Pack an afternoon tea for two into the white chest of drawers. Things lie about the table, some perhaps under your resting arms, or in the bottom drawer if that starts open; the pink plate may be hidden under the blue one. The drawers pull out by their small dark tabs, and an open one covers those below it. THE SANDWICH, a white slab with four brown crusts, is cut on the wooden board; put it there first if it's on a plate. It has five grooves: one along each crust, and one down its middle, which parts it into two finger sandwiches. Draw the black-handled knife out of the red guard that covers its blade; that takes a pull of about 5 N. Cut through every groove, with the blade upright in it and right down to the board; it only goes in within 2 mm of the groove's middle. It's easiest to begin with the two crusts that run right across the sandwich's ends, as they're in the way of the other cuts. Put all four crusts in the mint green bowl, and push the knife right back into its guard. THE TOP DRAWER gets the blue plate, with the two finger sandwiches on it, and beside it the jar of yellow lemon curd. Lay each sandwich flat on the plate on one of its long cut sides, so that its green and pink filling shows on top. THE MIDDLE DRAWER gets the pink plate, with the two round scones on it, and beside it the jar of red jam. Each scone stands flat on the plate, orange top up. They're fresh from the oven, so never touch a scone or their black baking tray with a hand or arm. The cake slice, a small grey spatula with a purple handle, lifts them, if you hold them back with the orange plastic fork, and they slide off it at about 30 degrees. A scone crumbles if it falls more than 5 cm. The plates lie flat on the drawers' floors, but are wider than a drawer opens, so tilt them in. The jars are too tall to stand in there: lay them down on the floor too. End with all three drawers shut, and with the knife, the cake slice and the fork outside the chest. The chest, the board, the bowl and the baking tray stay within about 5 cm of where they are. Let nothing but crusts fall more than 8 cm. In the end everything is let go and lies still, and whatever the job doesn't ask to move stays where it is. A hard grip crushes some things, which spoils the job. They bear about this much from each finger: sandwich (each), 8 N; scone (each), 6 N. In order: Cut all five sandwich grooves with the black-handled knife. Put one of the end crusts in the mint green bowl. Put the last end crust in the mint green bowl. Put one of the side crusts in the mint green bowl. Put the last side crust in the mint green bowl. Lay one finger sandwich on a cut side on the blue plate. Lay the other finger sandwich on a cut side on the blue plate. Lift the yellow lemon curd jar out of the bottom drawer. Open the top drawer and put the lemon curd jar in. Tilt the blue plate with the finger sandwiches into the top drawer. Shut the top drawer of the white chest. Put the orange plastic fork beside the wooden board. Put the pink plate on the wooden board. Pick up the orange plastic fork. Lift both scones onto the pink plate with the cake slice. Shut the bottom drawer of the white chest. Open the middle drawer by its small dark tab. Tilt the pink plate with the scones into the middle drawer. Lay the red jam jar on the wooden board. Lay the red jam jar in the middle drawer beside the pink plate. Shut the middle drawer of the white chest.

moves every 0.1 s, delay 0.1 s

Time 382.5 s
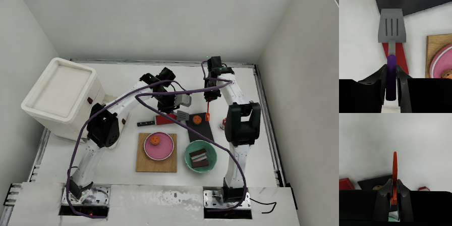C562 R554722387502595530600501491006 L505722368549587496490502401016

L503507495497500498490
L503504496498500497490
L503504496497500497490
L503504496498500497490
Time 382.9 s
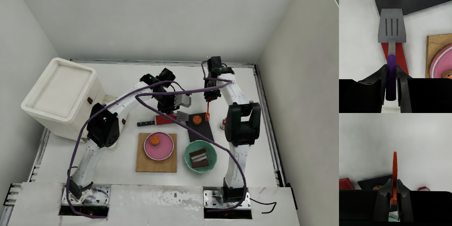C562 R554722387502595530600501491006 L505723368549587496490501401016

L503503495497500498490
L503503495498500498490
L503500497
L502500497
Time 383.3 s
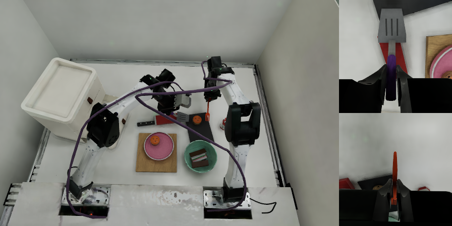C562 R554722387502595530600501491006 L505724368549587495489500401016

L502497499
L502496500
L501496500
L501496500
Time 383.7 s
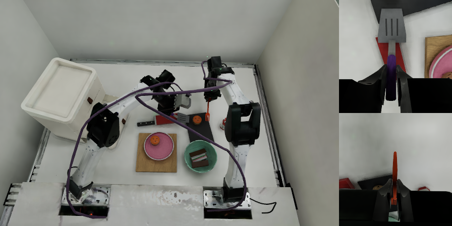C562 R554722387502595530600501491006 L506725367550586494489499401016

L501496500
L501496500
L501496500
L501496500
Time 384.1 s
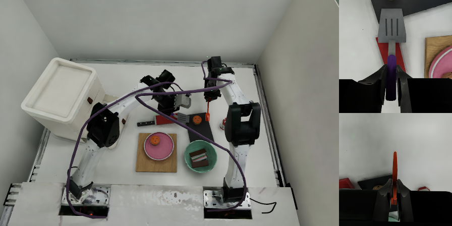C562 R554722387502595530600501491006 L506725367550586494490499401016

R497501502501497500494 L505495503503496499490
R493503504501494500494 L509493505505492498490
R489506506502490499494 L510497502505488498490
R485509508502487499494 L509499498505485500490
R481512510502485500494 L509501492505485501490
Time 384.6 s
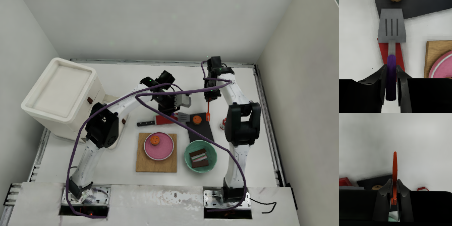C562 R554722387502595530600500494006 L506726367552586497497499400016

R480515511502484500494 L508503489504485502490
R481519510501487501494 L505504489504488503490
R482523510501489501494 L502503492503491503490
R483526506499492501494 L501500497504495502490
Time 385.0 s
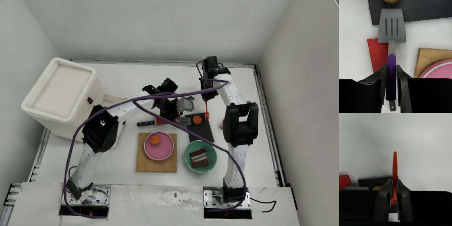C562 R550721388500594533600498506006 L508728361550587502508498400016

R484528503498495500494 L499498500504498502490
R488526501497496500494 L498496502504499502490
R491523501497497501494 L499496502504499502490
R493520502 L499498502503499502490
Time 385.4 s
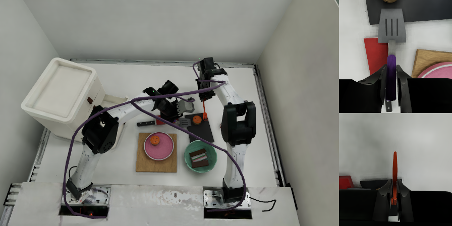C562 R547724389498594533599498510006 L508729360549587503510498401016

R495519503 L498501501503499503490
R495519503 L499508500501499505490
R495519503 L500516498499498508490
R496517502 L505515499499498508490
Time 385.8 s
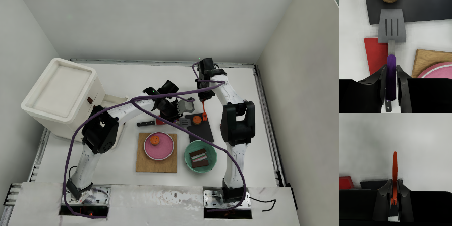C562 R547724389498595533599498510006 L508729360549587503510498401016

R496510502 L511515499499499508490
R497502502 L514516500499499507490
R498497501 L514516499498499507490
R498497501 L516515499499499506490
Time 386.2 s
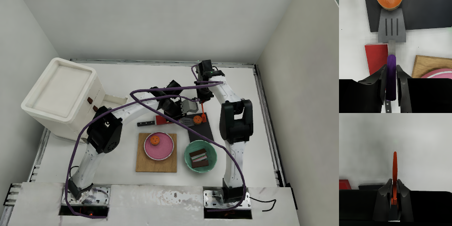C562 R546729389497595530599499511006 L513729360548588503511498401016

R499497500 L517514500499499506490
R499497500 L512513499499499505490
R500497500 L510510500500500504490
R500497500 L506508501501500504490
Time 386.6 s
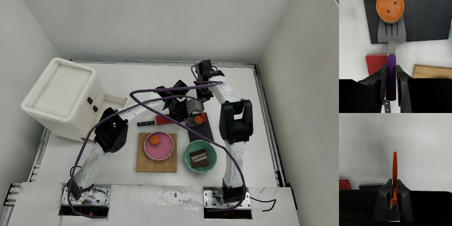C562 R546729389497595531599499512006 L519729361548588503511497401016

R500498500 L507506503502500503490
R500498500 L509506503502500502490
R500498500 L510505503503500502490
R500498500 L511503504503500501490
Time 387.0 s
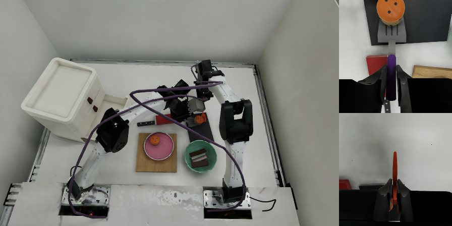C562 R546729389497595531599499512006 L520728361547588503511497401016

R500498500 L513502505504500500490
R500498500 L513501505504501500490
R500498500 L512501505504501499490
R500498500 L512502505504501499490
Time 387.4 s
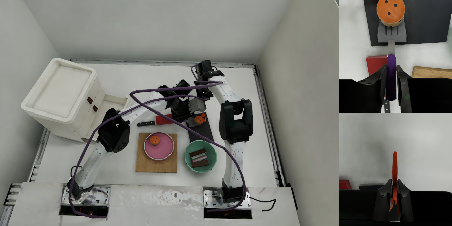C562 R546729389497595531599499512006 L520728361546589503511497401016

R500498500 L511502505504501499490
R500498500 L511502505504501499490
L511502505504501499490
R500498500 L511502505504501499490
R500498500 L510502505504501499490
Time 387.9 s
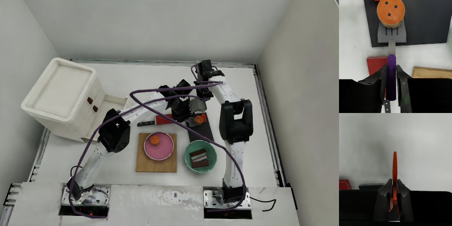C562 R546729389497595531599499512006 L521728361546589503511498401016

L507502504503500499490
L504502504
L504501504
L503502504
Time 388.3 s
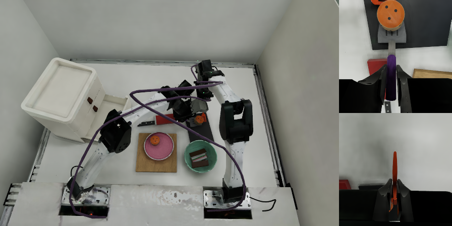C562 R546729389497595531599499512006 L523728361546589505511500401016

L503501504
L503501504
L503501503
L502501503
L501501502
hold
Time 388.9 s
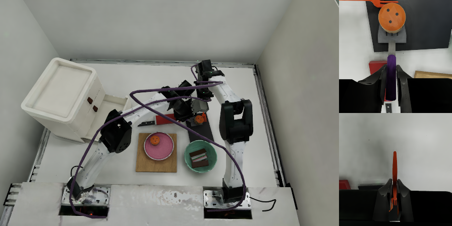C562 R546729390498595531599499512006 L524729362547588506511501401016

hold
L495501497
L491502493496500504490
L490503492496500504490
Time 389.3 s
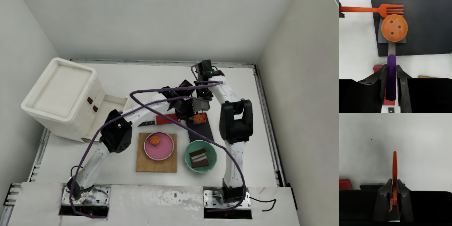C562 R546729389496595530599500512006 L526728364550586509511504401016

L491503493496500504490
R502499501 L492503493497500503490
R502499501 L493502495497500503490
R502499501 L496501497
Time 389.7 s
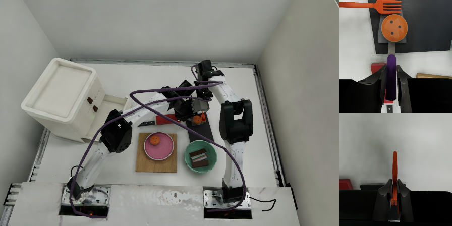C562 R546729389496595530599500512006 L524729363548587507511502401016

R502499501 L497500498
L498500499
hold
hold
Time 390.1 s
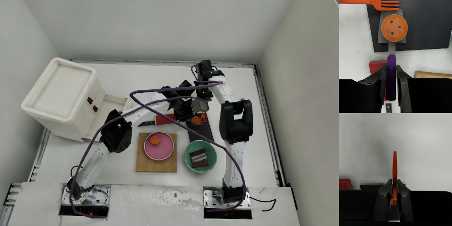C562 R546729389496595530599500512006 L524728362547588506511501401016

hold
hold
hold
R507486498
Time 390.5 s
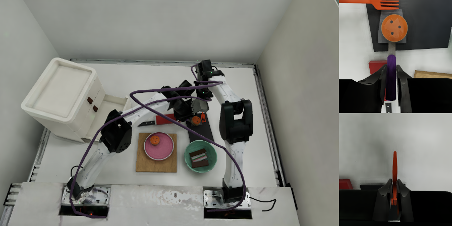C562 R546729389496595530599500512006 L523728362547588505511500401016

R514473496
R517467495500499500494
R517460491498498499494 L508488507503500491490
R518460485494498499494 L515474512506501483490
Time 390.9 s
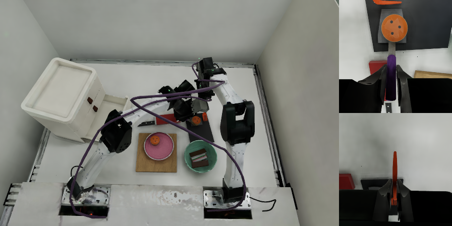C562 R547722389496595531599499514006 L524728362547588505511500401016

R524465481489492497494 L510468510506500478490
R530469478485486497494 L503458505506500475490
R536480482485481496494 L491447501506496479490
R540496486485479495494 L487439499506493482490
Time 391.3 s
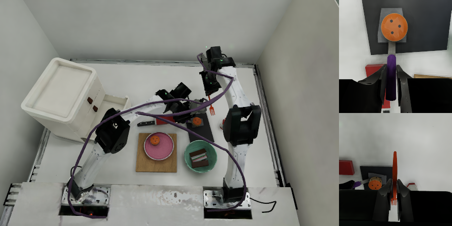C562 R552705388496595531598497521006 L523730360555583505511499401016

R538520487482479495494 L490442488507489486490
R534533487480479495494 L491452475506487489490
R525533489483483496494 L493465475505488492490
R525532493485483497494 L493473473504486494490
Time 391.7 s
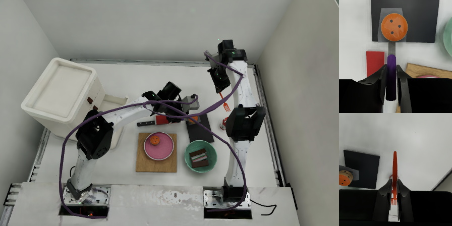C562 R563702387497597523592494539006 L516719356561579512520499402016

R526531497488482497494 L493475471505486494490
R524530500490484497494 L490478474504486495490
R526542501489486497494 L487475474505486495490
R526551502489486497494 L488473475506485494490
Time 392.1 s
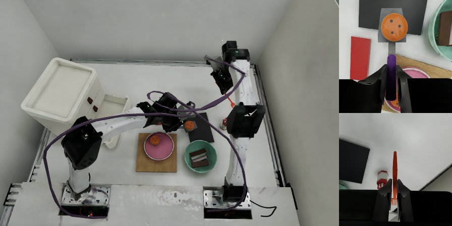C562 R569705388498598518584493553006 L512718345558579517530498405016

R524552504490488497494 L487477478506486494490
R520557504494492498494 L484481474505485495490
R516561503497496498494 L482483474505484495490
R512556502499499499494 L483486479505485495490
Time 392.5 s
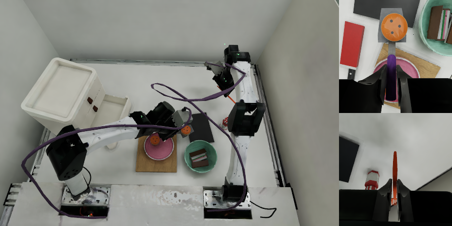C562 R574715388498599511578494563006 L507715335556579524541499409016

R510547503501500499494 L482487480505485495490
R509540506503501499494 L482488483505484494490
R509542502501502499494 L479491482505484495490
R508542494497502500494 L474494478504483495490
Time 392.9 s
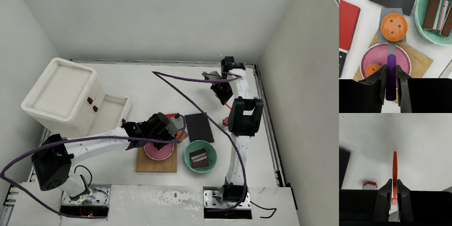C562 R575728387498600508577496564006 L502715328554579529549499413016

R508540490495502500494 L472495477504482495490
R507536489494502500494 L475496482504484496490
R507531489494502500494 L473497482505483496490
R507527490494502500494 L471500482504483497490
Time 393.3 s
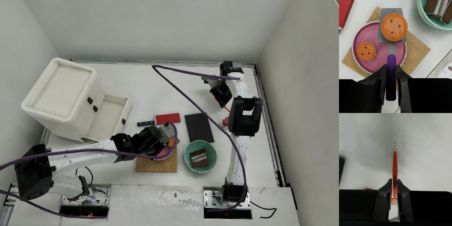C562 R575735387498600508577496564006 L493715318550579536561499420016

R507525490494502500494 L471503483504485498490
R507526489494502500526 L476501484504489497490
R507526489493502500526 L480501486504492498490
R507526489493502500523 L485501491504494498490
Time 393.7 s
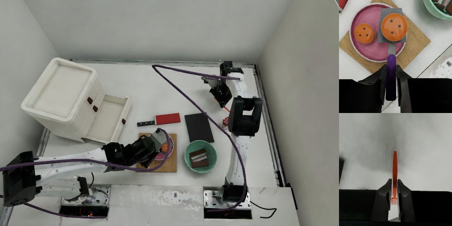C562 R575735387498600509577496564008 L488716312547578541567498426016

R506523489494502500500 L489500497503495499490
R505507489495501500500 L493500503503495499490
R502490491497500500500 L494501504503496500490
R500476496 L495501504503497500490
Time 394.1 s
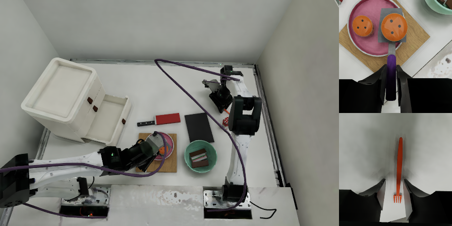C562 R577741384498600503578500563031 L485716308547578542569498427016

R499470497 L496501505503497500490
R499467498 L496502504503498501490
R499464501 L497502503503498501490
R499463502503500499500 L497502503502498501490
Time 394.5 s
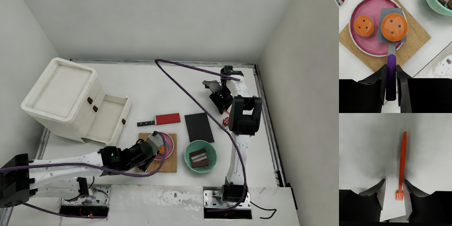C562 R577741382498600500578502563031 L485716309546577543570498428016

R499463503503500499500 L498502503
R499463506504500499500 L498503502
R499463508505500500500 L498503502
R499465508505500500500 L498503501
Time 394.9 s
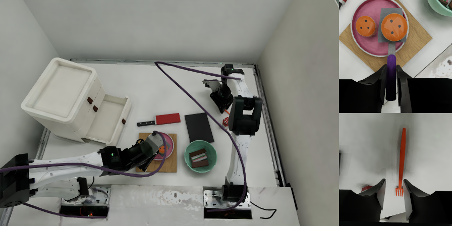C562 R577738382498600499578502563031 L485716309546577544570499429016

R499468507505500500500 L499502501
R500472505504500499500
R500475503503500499500
R500475503503500499500
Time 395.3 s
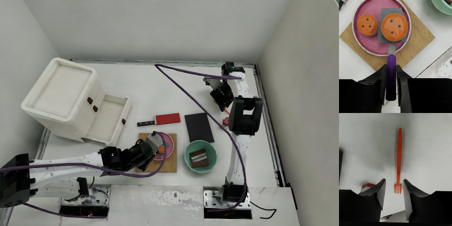C562 R577735383498600500578501563031 L484717310544577545571501430016

R499476504504500500500
R499477504504500500500
R499479503504500500500
R499481503503500500500
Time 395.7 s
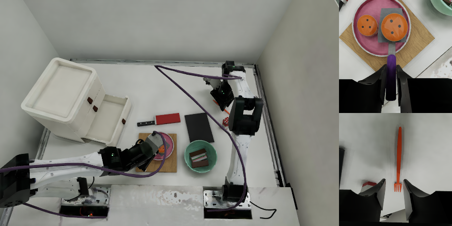C562 R577733383498600500578501563031 L484717310545577545571500430016

R499485503
R499492502
hold
R499505497
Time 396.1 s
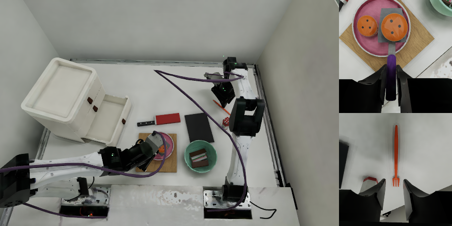C562 R577728385498600504578499563031 L484717310545577546571500430016

R500506498
R500506498
R500506498
R500506498
R500505498
R500505497
R500505498
R500504498
R500503499
R500503500
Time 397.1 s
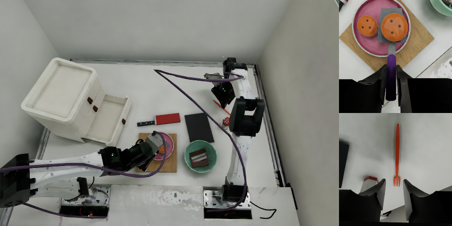C562 R577728384498600503578499563031 L484717310545577546571500430016

R500503500
R500503500
R500503500
R500502500
R500502500
R500502500
R500502500
R500502500
R500502500 L500505499497500503490
R500502500 L499510499494501506490
L498513499491501509490
L499510500490501510490
L501502504490500508490
L503500506491500507490
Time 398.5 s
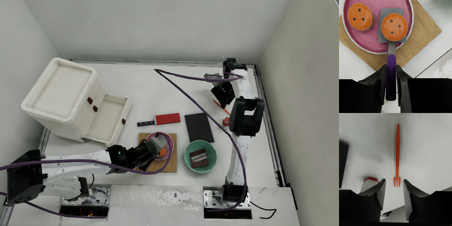C562 R577729384498600503578500563031 L483723309537584539570501429016

L502498505492500507490
L500498503493501507490
L498497501493502508490
L497497501493502508490
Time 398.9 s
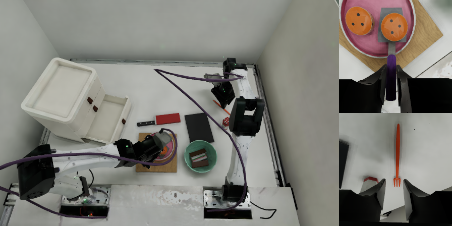C562 R577729384498600503578500563031 L485724311532588534571501430016

L498497502493501508490
L498498502493501507490
L497498502495501506490
L496499501497501504490
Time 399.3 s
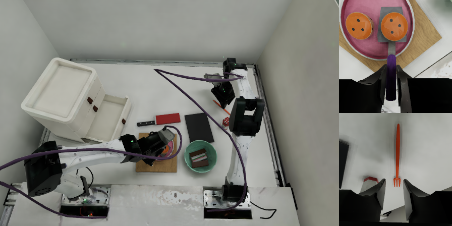C562 R577729384498600503578500563031 L487723312529591530572500430016

L495499500498501504490
L495499499498501503490
L489499495494501507490
L482500491491501511490
L482500490490501512490
